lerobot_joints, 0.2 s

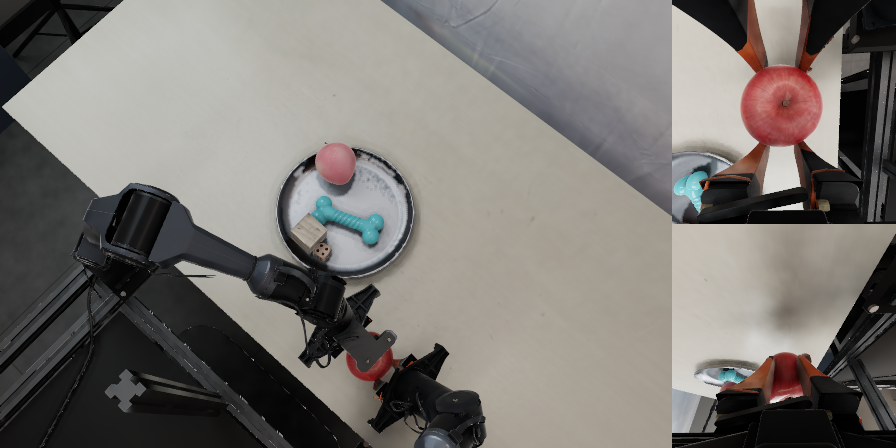R joints -13 77 -24 38 54 60, 152 -203 77, 0 49 -87, -100 3 1, 31. L joints -69 115 -83 -5 52 29, 155 -109 75, 4 -21 -98, -100 6 -5, 31. Camera 37 -187 1177, 22 19 -96, 66 -75 0
{"right_j1.pos": -13.4, "right_j2.pos": 77.1, "right_j3.pos": -23.8, "right_j4.pos": 38.4, "right_j5.pos": 54.3, "right_j6.pos": 59.8, "right_grip.pos": 31, "left_j1.pos": -69.4, "left_j2.pos": 114.8, "left_j3.pos": -83.3, "left_j4.pos": -4.9, "left_j5.pos": 51.6, "left_j6.pos": 28.9, "left_grip.pos": 32}

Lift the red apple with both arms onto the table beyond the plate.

{"right_j1.pos": -14.6, "right_j2.pos": 82.2, "right_j3.pos": -21.0, "right_j4.pos": 43.1, "right_j5.pos": 50.0, "right_j6.pos": 52.3, "right_grip.pos": 31, "left_j1.pos": -70.1, "left_j2.pos": 116.6, "left_j3.pos": -82.5, "left_j4.pos": -6.6, "left_j5.pos": 45.2, "left_j6.pos": 28.5, "left_grip.pos": 31}
